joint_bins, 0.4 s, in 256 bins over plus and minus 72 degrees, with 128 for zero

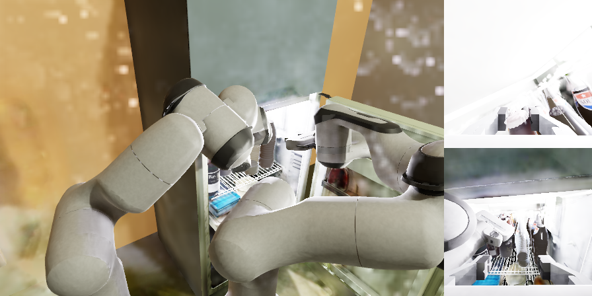R joints 56 -70 -93 -141 11 161 -46, 493 -402 277, 78 55 -28, 56 -83 -8, 59. L joints -74 50 48 -99 122 127 -97, 690 -178 277, 97 6 25, 17 -87 -46, 27. Camera -434 -70 745, 88 -6 -47, -7 -100 0

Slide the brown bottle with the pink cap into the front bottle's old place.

128 128 128 128 128 128 128 194 128 127 128 127 128 128 128 0
